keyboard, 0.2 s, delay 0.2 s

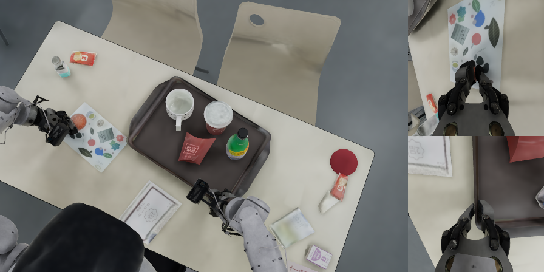R 23 1489 129, -42 86 28, 54 -1 84, 9. L -431 1513 360, 69 71 -13, -56 41 -72, 0. Camera 1530, 0 98 22, 100 0 0

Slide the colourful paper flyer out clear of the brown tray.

R> x9 L> a18 w3
